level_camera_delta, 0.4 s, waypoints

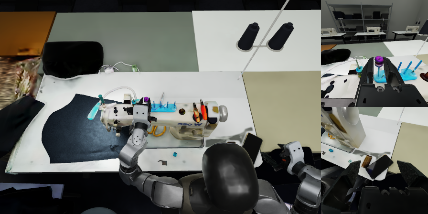R 436 753 185, -32 61 72, 93 5 37, 82. L -57 639 350, 11 10 99, 99 2 -12, 19. Camera 937, 0 90 45, 100 0 0

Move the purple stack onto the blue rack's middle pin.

L499486499499500498488
